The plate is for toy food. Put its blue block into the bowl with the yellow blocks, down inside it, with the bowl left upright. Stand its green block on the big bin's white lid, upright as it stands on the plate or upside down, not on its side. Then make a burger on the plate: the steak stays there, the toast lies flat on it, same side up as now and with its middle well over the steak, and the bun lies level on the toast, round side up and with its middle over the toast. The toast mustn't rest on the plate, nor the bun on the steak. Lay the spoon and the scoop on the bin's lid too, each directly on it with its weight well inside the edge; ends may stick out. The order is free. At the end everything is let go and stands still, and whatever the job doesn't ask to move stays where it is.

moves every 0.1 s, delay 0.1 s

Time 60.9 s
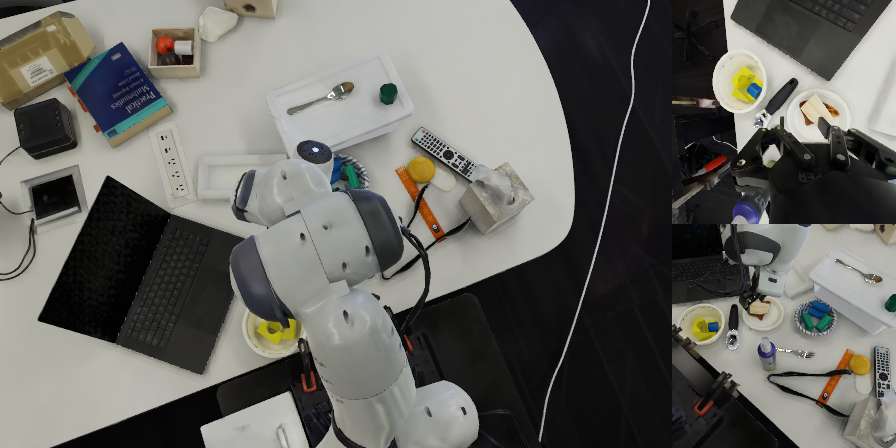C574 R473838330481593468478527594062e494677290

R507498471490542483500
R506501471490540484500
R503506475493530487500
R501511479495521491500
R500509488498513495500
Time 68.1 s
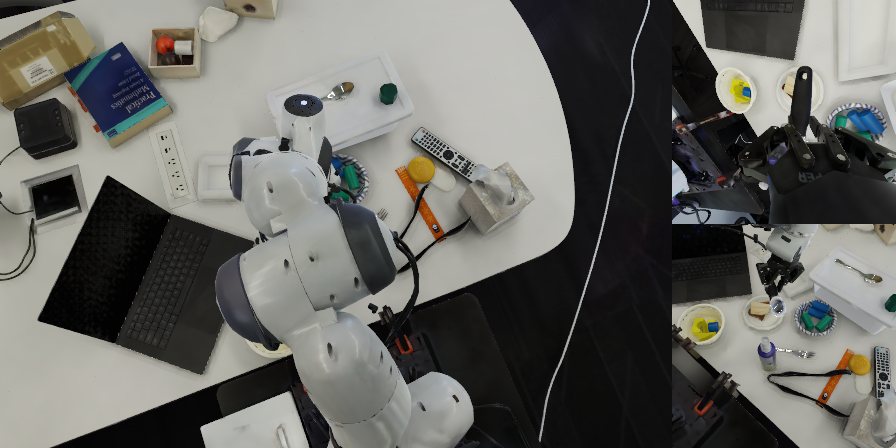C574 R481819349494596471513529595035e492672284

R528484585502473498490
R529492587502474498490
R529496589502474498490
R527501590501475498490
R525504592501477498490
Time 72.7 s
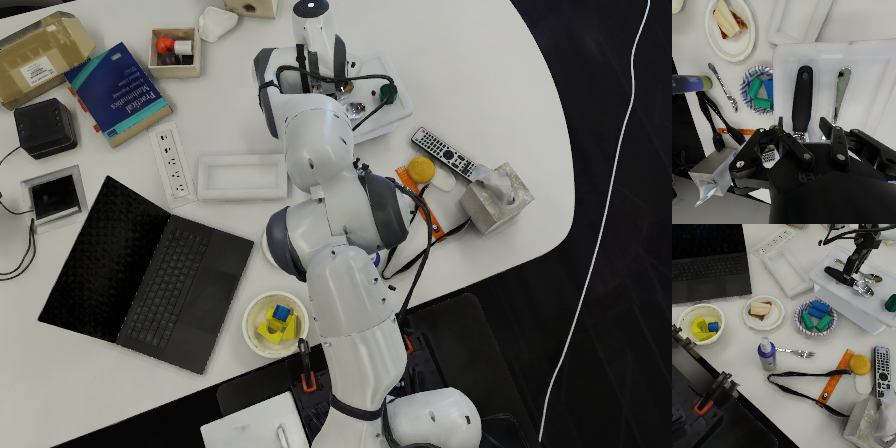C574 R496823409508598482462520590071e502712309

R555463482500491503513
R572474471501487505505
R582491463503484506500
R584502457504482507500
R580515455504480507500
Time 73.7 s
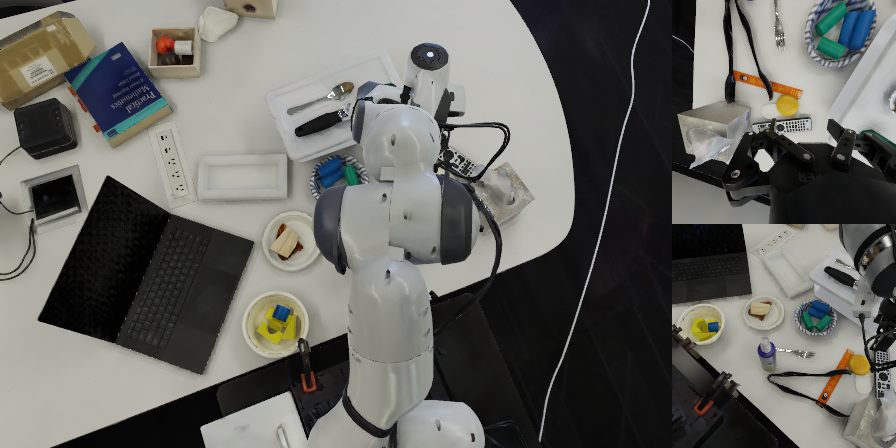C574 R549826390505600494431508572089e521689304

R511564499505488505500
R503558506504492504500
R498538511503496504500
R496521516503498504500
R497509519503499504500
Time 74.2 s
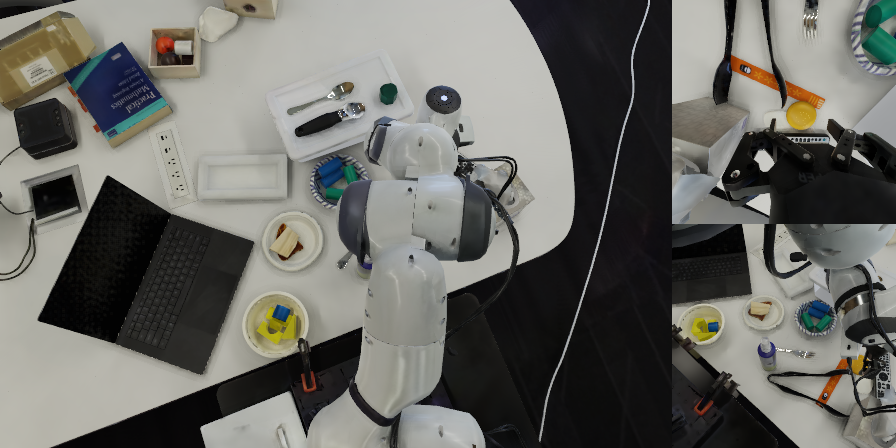C574 R555846384503600497422504563089e528698308

R499504518503499503500
R499504516503500503500
R500505514502500503500
R500506512502500503500
R501505509
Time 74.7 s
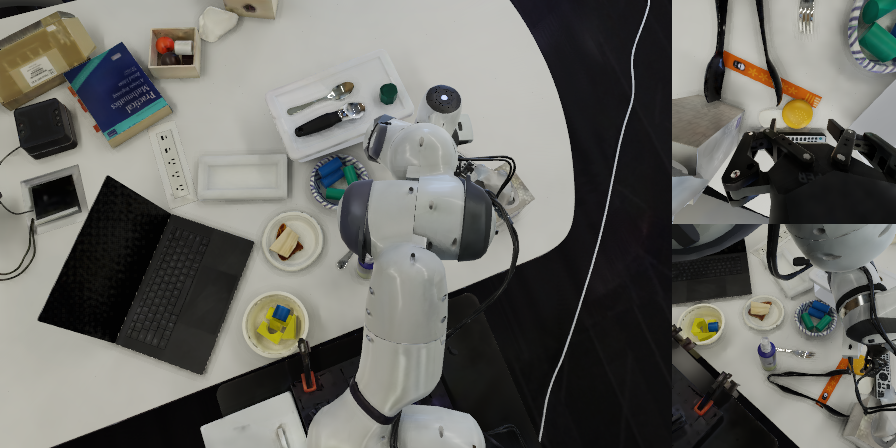C574 R554846387501600499422502562089e529699308

R500504506
R499502503
R498500501
R498498499
R499498498
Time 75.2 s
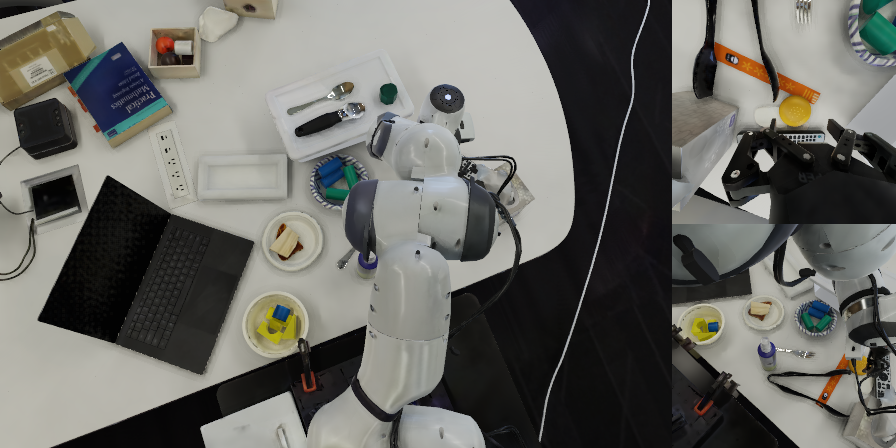C574 R554848389500600500422500562089e530702309

R500498498
R500498498
R500498498
R500498497
R500498498
R500498498
R500498498
R500498498
R500498499
R500498499
R500498499
R500498499
R500499498
R501499498
R501500498
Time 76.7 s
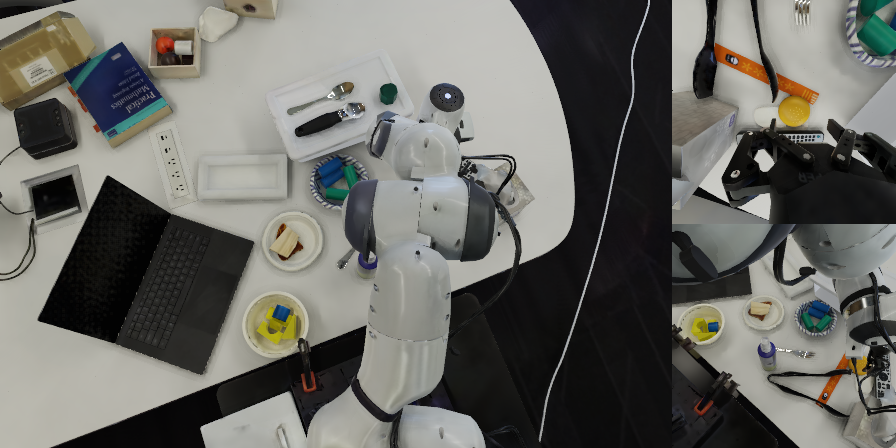C574 R554848389500600500422500562089e530701309

R501500498
R500500498
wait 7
R501509501
R501518501
R502528502
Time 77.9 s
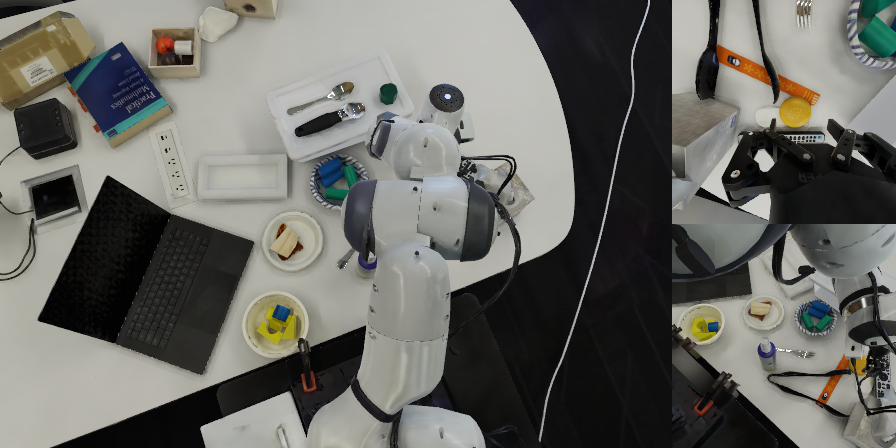C574 R554848388500600499422500562089e530702309

R503537503
R504539507
R504537511
R504530513
R504524514
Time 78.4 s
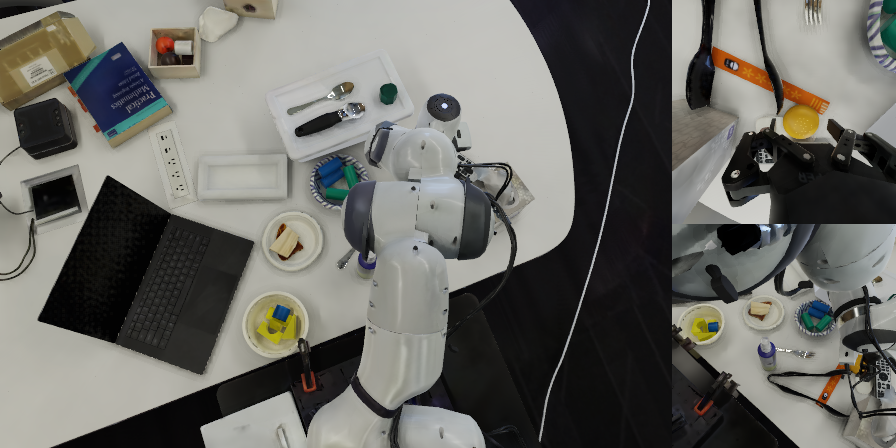C574 R554856386500600497422502562089e530706310

R503517514
R503513513
R503511513
R503510512
R503511511
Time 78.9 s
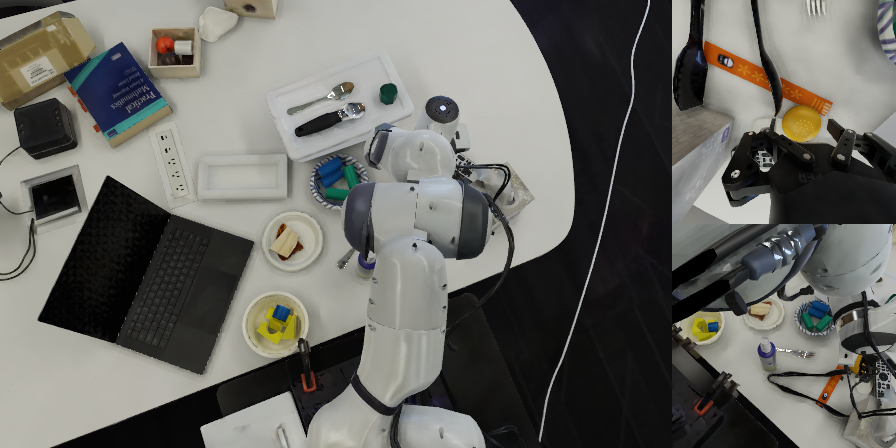C574 R554859386501600498421502562089e530710311

R503511510
R502510509
R500508507
R499504505
R498501503
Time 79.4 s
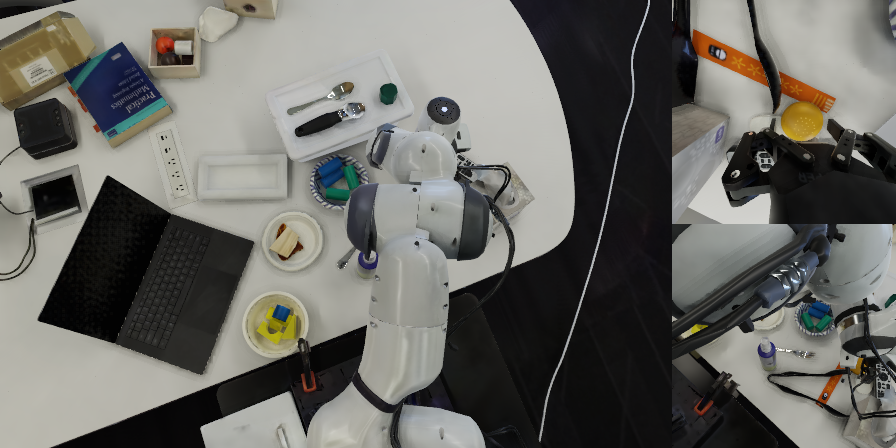C574 R555861389500600500422501562089e531713311

R499498501
R499497500
R499498498
R500498497
R500498497
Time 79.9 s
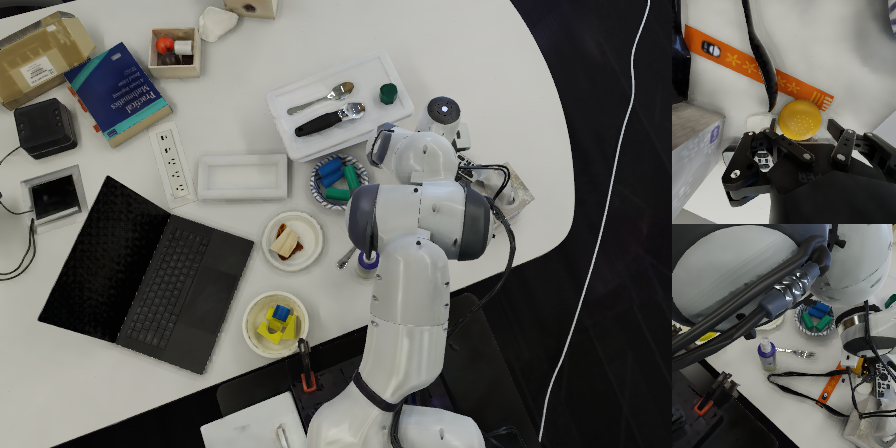C574 R555862390500600500422500563089e532714311

R500498497
R500498497
R500498497
R500498497
R500498497
R500498497
R500498497
R500498498
R500498499
R500498499
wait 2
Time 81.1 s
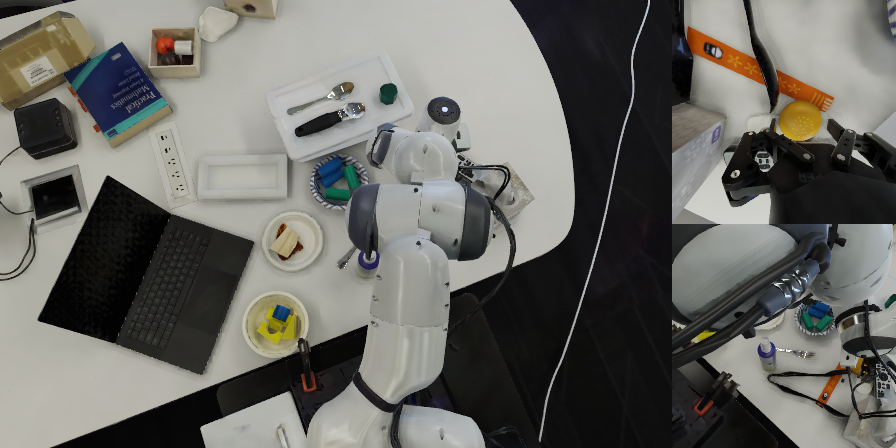C574 R555861389500600500422500562089e532713311

hold
hold
hold
R500500500500500500460
R500500501500500500460
R500500501500500500460
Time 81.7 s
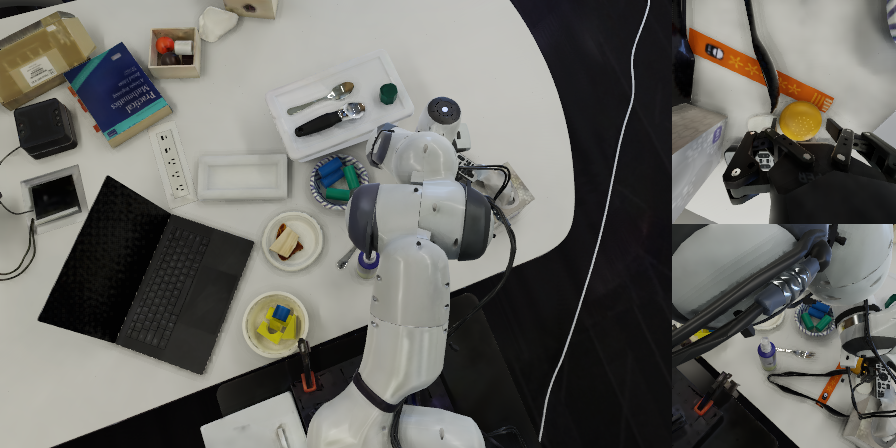C574 R555861389500600500422500562081e532713311

R500500501500500500460
R500500501500500500460
R500500500500500500460
R500500501500500500460
hold
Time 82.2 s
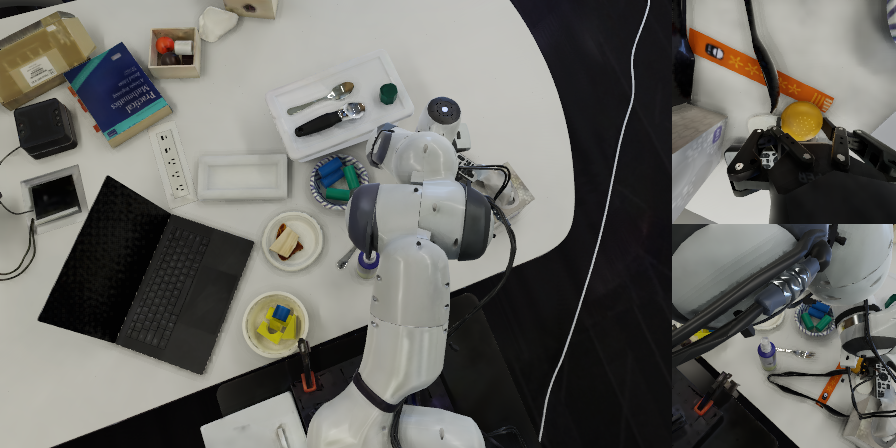C574 R555861389500600500422500562072e532712311

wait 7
R500489500
R500478500
R494456496
R487439489
R464442472
R443451457
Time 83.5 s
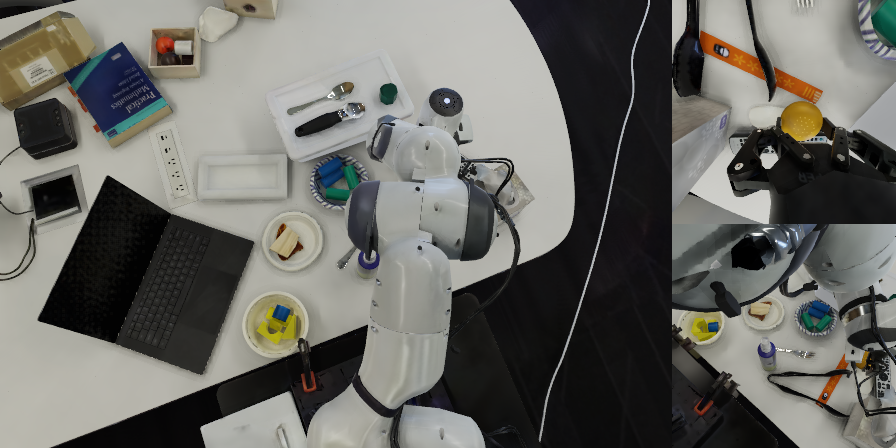C574 R554851391500600502421498562072e530705309

R426470443497501499490
R418485438
R418493437
R422496439500503499490
R425495442501503499490
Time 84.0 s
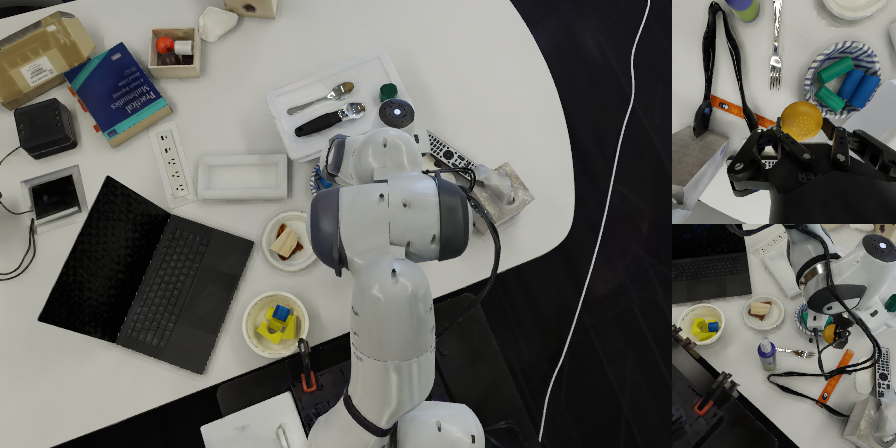C574 R525842375499600499420500560072e517688303

R427493444501504499490
R428492446501504499490
R427492448502504500490
R427494449502504500490
R427497450502504500490
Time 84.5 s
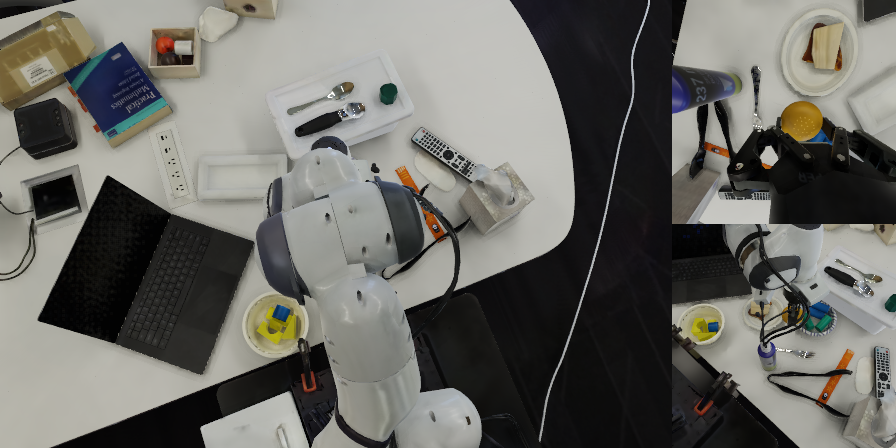C574 R494843355500600498419501559072e500682296

R434506454502505499490
R440513459502505499490
R461523473502505499490
R479532486502504499490
R496535498502504499490
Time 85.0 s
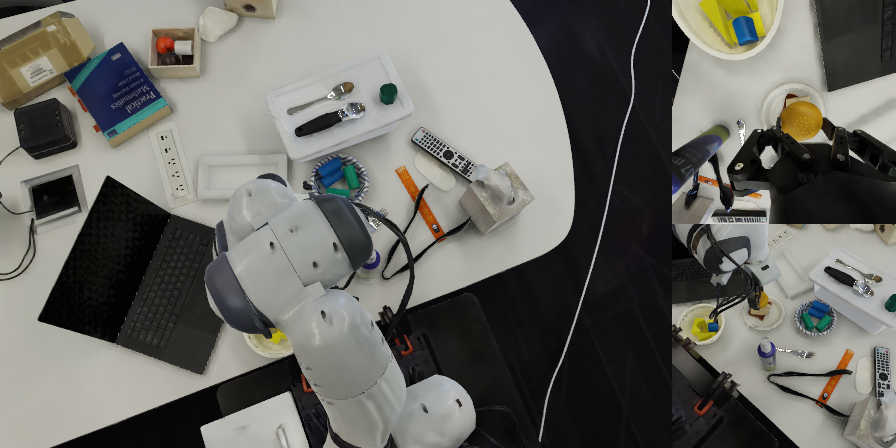C574 R468845338500600498419501559072e486682289

R504534506502505500490
R504525510502505500490
R501517510502505501490
R499511509502504501490
R498507508502504501490
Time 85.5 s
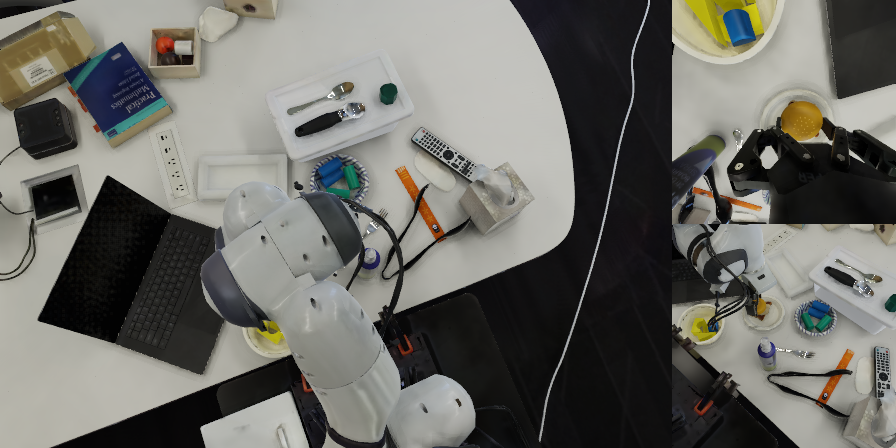C574 R468853336501600498420502560072e483688292

R499506507501504501490
R500506507501504501490
R500506506
R501505504
R501504502
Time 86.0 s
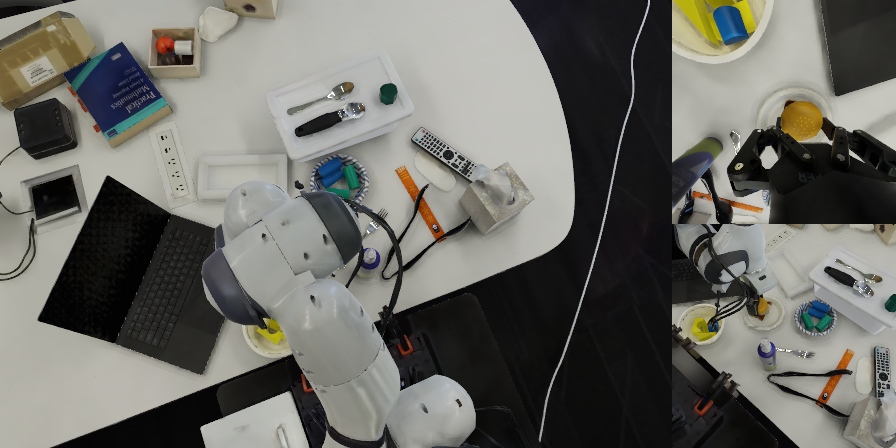C574 R468854338500600499422500562072e483689293

hold
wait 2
R500498500
R500498500
hold
hold
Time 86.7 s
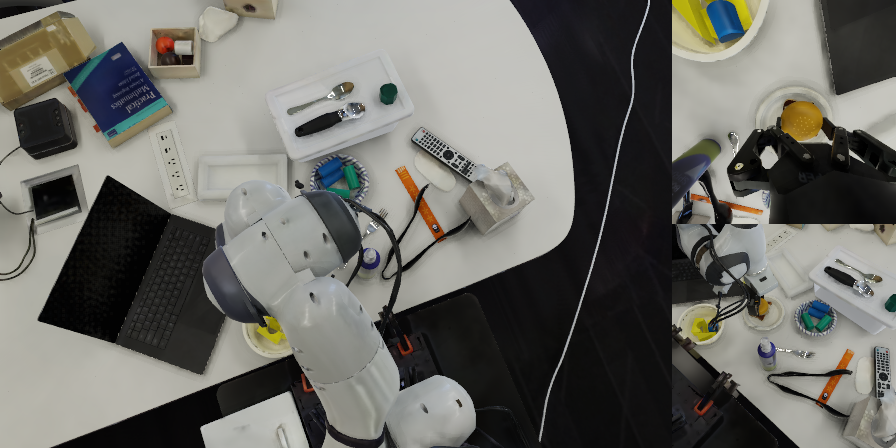C574 R468855338500600500422500563072e483690293

hold
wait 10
R501499498
R501500498
R501500498500500499517
R501500498500500499517
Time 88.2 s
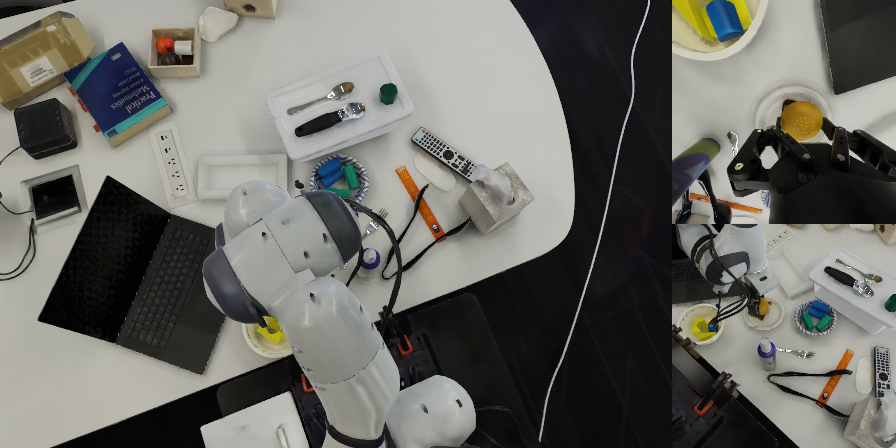C574 R467855339500600500422500562072e483690293

R501500498500500499517
R501500498500500499510
R501499498
hold
hold
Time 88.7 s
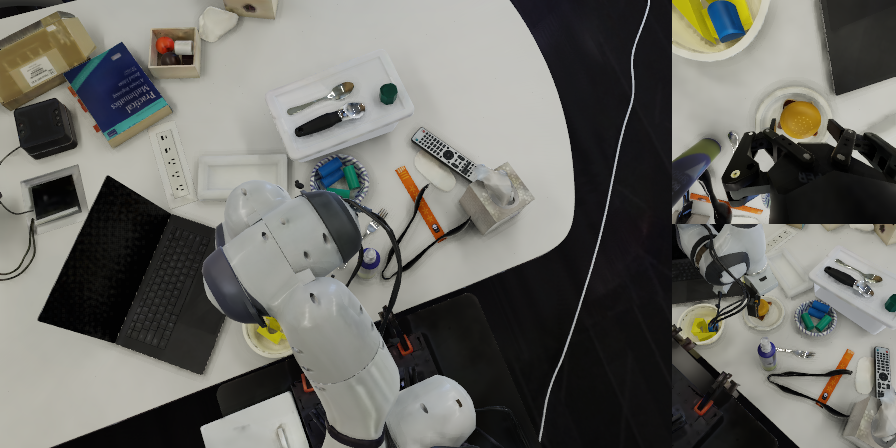C574 R468855338500600500422500562089e483690293

hold
hold
hold
hold
hold
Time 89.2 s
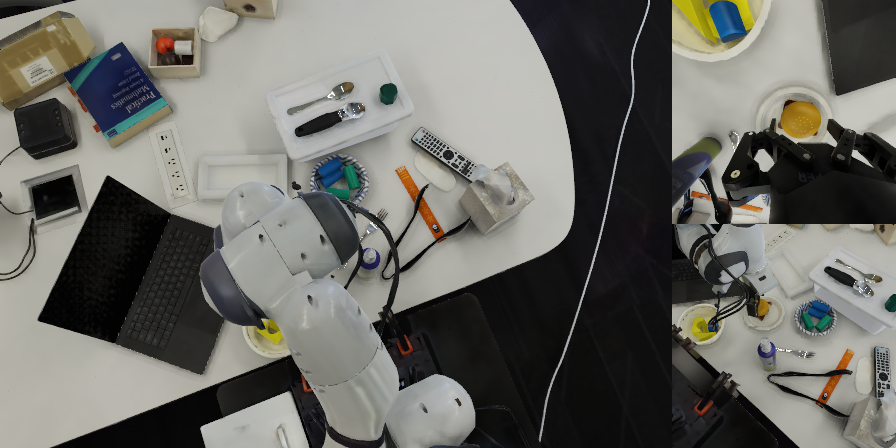C574 R468854338500600500421500562089e482690293

hold
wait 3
R499492502
R498483503
R497466506
R497453507
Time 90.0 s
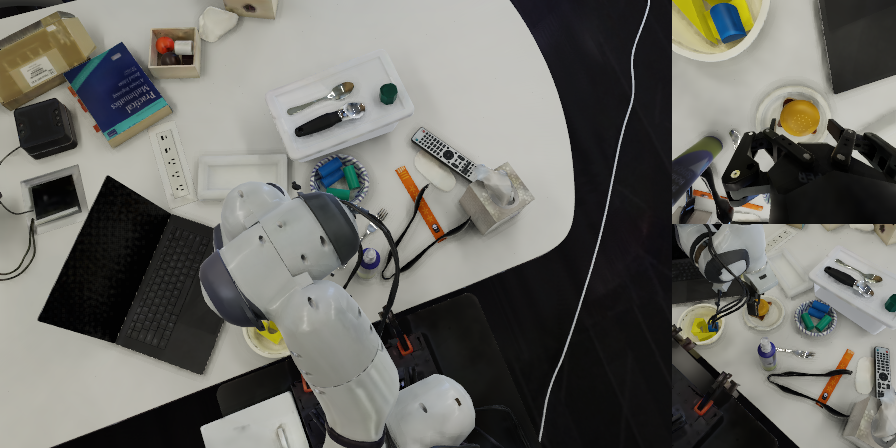C574 R468852339500600500422500563089e483688291

R496442508
R497437507
R498443505
R500451503
R502470500
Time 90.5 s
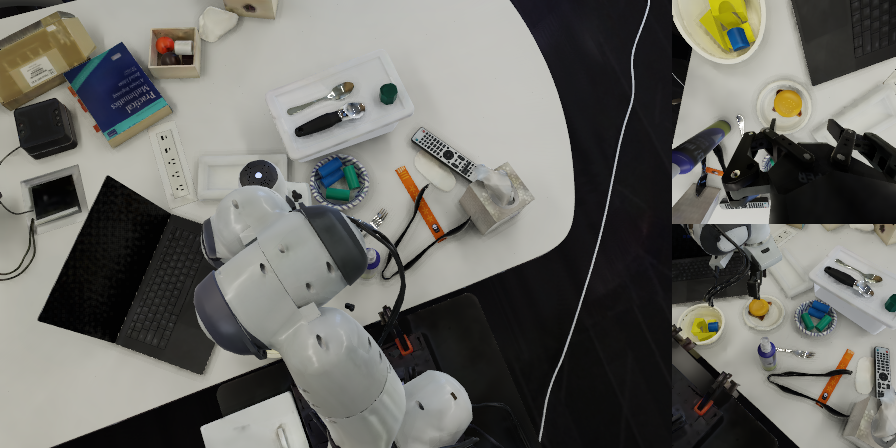C574 R465833343500600500423500563089e485675282

R504486499
R505497499
R505502500
R504502502
R503502503
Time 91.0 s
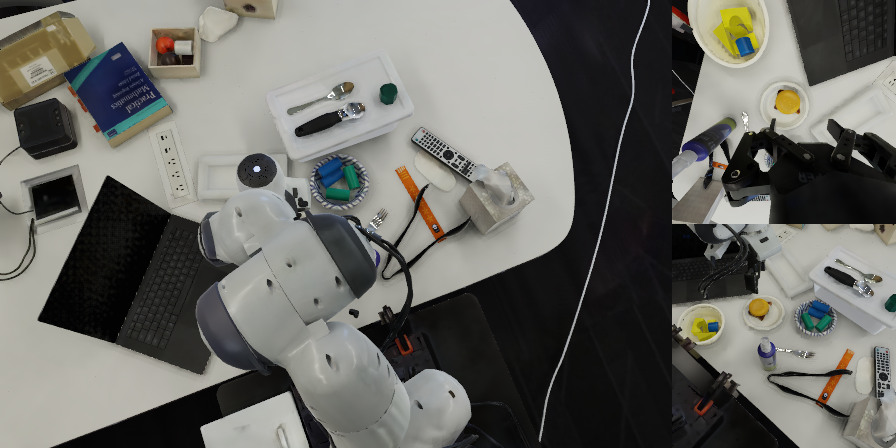C574 R465827342499600499423500563089e487670278

R502501503
R501502503
R501502502
R500502502
R500502502
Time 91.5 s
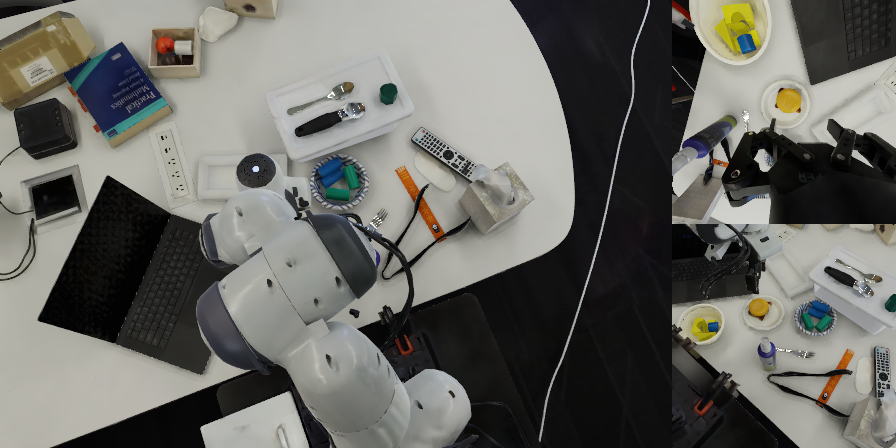C574 R466827342500600499422501562089e487670278

R500502502
R500502502
R500502502
R500502502
R500501502
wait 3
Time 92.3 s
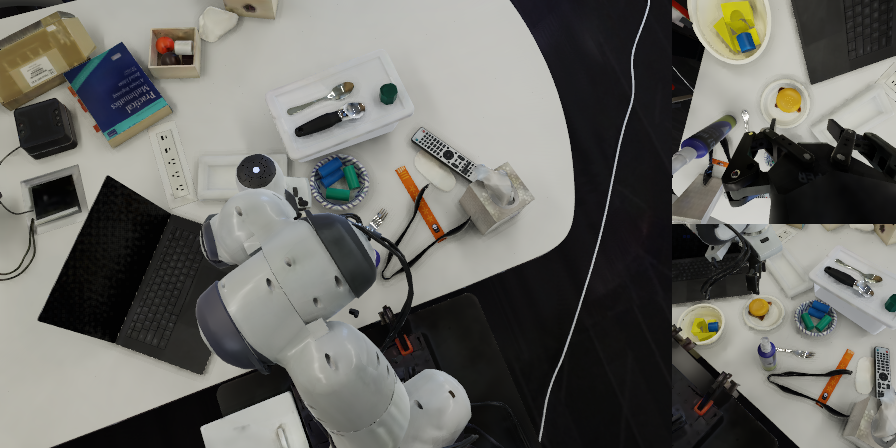C574 R466827343501600500422501562089e487670278

hold
hold
hold
hold
hold
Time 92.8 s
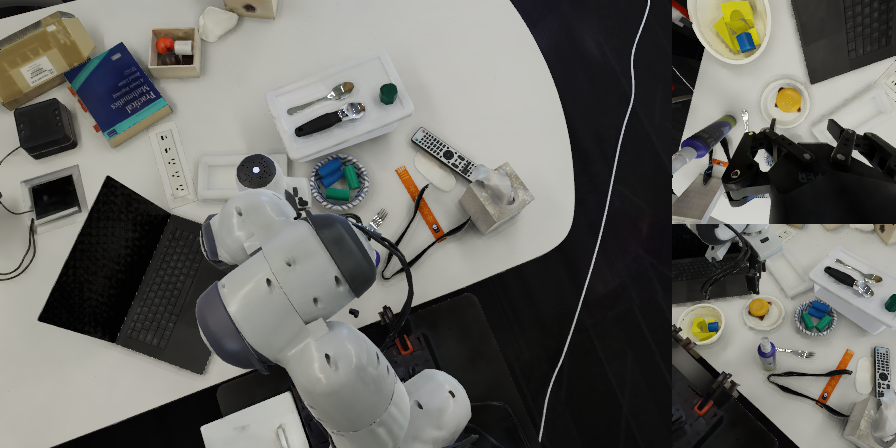C574 R466827343501600500422500562089e487670278

hold
hold
hold
hold
hold
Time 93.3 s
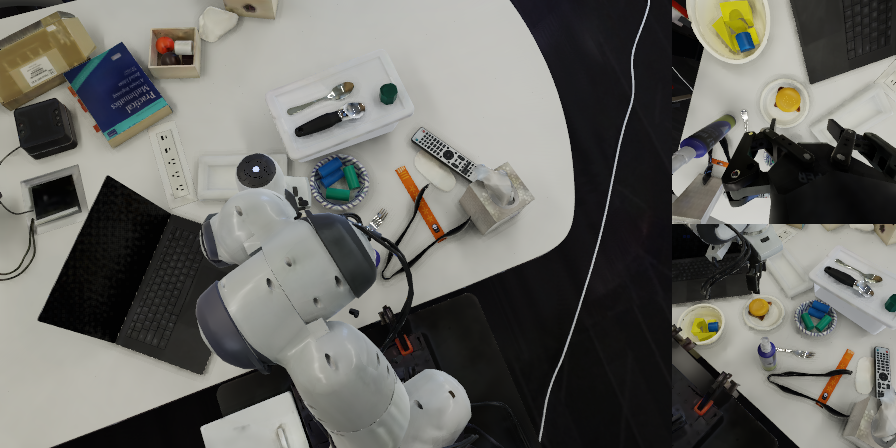C574 R466827343500600500422500562089e487670278

done
